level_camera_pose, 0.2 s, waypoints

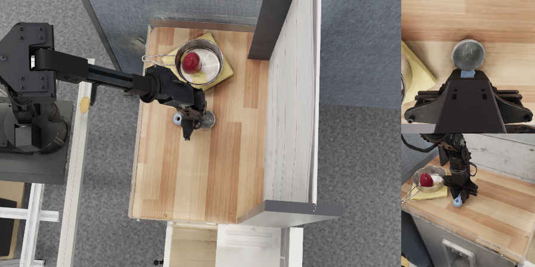R -24 943 239, 2 100 0, -5 0 -100, 19. Camera 959, 0 98 22, 100 0 0
R494736310502600500495500400019

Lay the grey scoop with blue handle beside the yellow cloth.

R494735310502600500495500400031
